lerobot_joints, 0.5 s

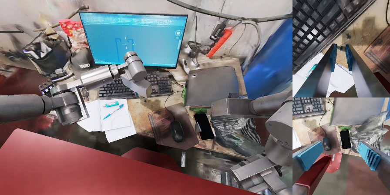R joints 140 -105 53 111 16 -140 -139, 332 -201 259, 34 8 -94, 21 -98 0, 74. L joints -126 -99 145 -66 -22 89 -32, 439 147 70, 9 -4 -99, -36 -93 0, 18. Torso joints 194. Base. Head 15 60. Camera 55 20 724, 50 11 -86, 24 -97 1
{"right_j1.pos": 140.1, "right_j2.pos": -105.5, "right_j3.pos": 52.8, "right_j4.pos": 111.1, "right_j5.pos": 16.1, "right_j6.pos": -140.1, "right_j7.pos": -138.9, "right_grip.pos": 100, "left_j1.pos": -126.3, "left_j2.pos": -98.6, "left_j3.pos": 145.3, "left_j4.pos": -65.7, "left_j5.pos": -21.9, "left_j6.pos": 88.9, "left_j7.pos": -32.1, "left_grip.pos": 25, "t1.pos": 194.1, "forward.pos": 0.0, "left.pos": 0.0, "turn_left.pos": 0.0, "pan.pos": 14.9, "tilt.pos": 60.1}

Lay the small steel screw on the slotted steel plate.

{"right_j1.pos": 140.1, "right_j2.pos": -105.5, "right_j3.pos": 52.8, "right_j4.pos": 111.1, "right_j5.pos": 16.1, "right_j6.pos": -140.1, "right_j7.pos": -138.9, "right_grip.pos": 100, "left_j1.pos": -125.4, "left_j2.pos": -82.2, "left_j3.pos": 139.4, "left_j4.pos": -92.8, "left_j5.pos": -29.8, "left_j6.pos": 104.4, "left_j7.pos": -30.1, "left_grip.pos": 0, "t1.pos": 194.1, "forward.pos": 0.0, "left.pos": 0.0, "turn_left.pos": 0.0, "pan.pos": 14.9, "tilt.pos": 60.0}
